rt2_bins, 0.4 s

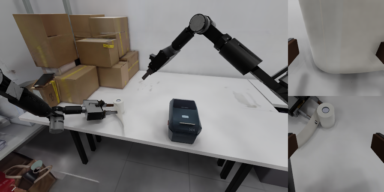R 746 -21 278, 32 56 -76, 87 -50 0, 73. L 792 184 39, 47 -83 -31, -87 -49 0, 73. Base. Camera 124 0 534, 85 0 -52, 0 -100 0

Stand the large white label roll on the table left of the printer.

0 128 128 128 128 128 128 0 121 139 137 128 128 128 0 128 128 128
